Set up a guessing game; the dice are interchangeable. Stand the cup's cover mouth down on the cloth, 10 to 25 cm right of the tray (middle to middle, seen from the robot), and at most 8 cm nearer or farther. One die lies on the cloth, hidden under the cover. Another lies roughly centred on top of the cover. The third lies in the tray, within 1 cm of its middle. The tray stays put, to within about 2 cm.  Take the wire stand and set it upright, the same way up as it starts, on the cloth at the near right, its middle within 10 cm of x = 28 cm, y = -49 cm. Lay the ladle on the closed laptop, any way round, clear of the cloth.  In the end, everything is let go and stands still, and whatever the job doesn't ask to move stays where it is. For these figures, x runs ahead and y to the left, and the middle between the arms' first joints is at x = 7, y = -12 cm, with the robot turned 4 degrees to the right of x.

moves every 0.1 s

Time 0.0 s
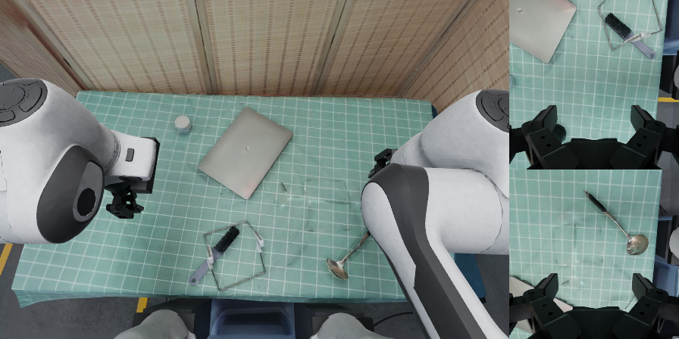C568 R565642292500600501495501400085e560560173 L440641297502600503496503400085e435560176

R502508497500496501460 L492500500500500500460
R505516495499493502460 L483500499500500500460
R508527492499490503460 L472500499500500500460
R509530491499488504468 L468500498500500500460
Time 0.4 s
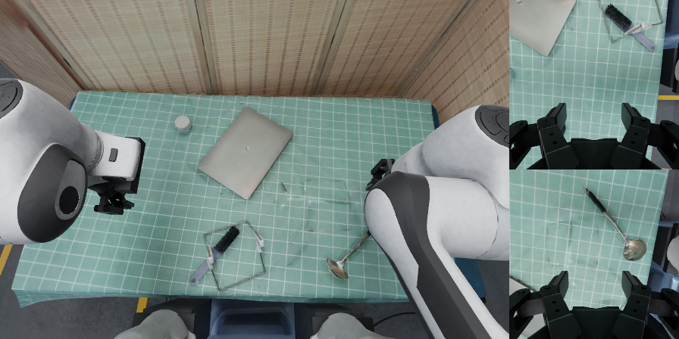C568 R566648290497600499505499400062e561560173 L434641297502600504496504400064e435560176

R510532491499487504478 L467500498500500500460
R510531491499487504487 L468500498500501500463
R510530492499487503500 L468500499500501500472
R509531491499487503500 L467500499500500500481
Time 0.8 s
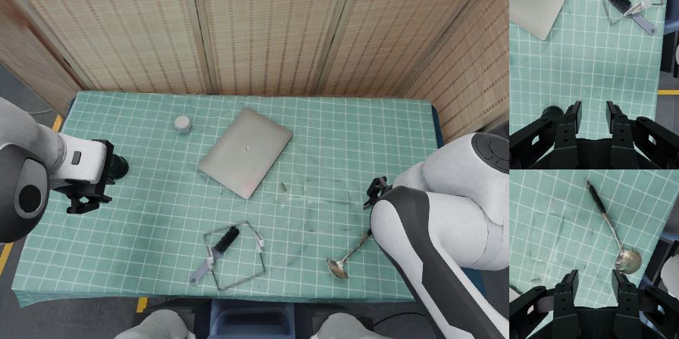C568 R571663285492600496526498404040e565559176 L419641296502600504496504400025e435560176

R510531491499488504500 L467500500500500500489
R510531491499488504500 L467500500
R510530492499487504500 L468500500
R509531491499487503500 L467500500
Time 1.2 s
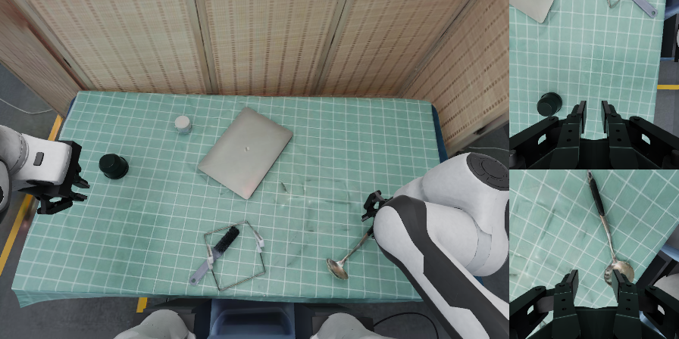C568 R574675281487599491544498410040e568556182 L405641296503600504496504400019e435558179

R510531491498487503500 L467500500
R510531491499487503500 L467501500
R510531492499487504500 L467501500
R509529492499489504500 L470500500
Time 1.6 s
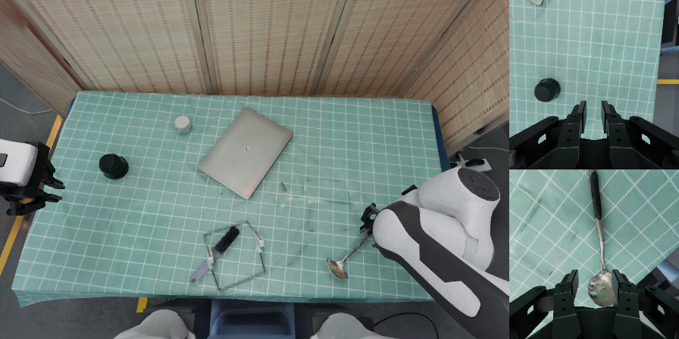C568 R578688276484598487560499420040e570553192 L392641295503600504496504400019e434557183

R506518495499493502500 L480500500
R504510499500495501500 L484500500
R502507499500496501500 L485501500
R504509498499497501500 L482500500
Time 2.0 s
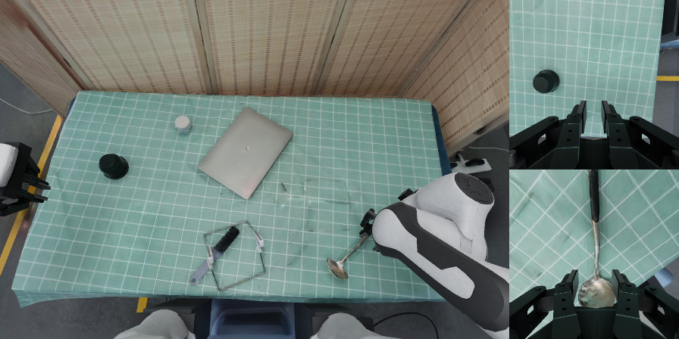C568 R580693275483597485565500424040e571552198 L386641295503600504496504400019e433556185

R502508498500497501500 L486500500
R501504500 L491500501
R500502500 L493501500
L492501500
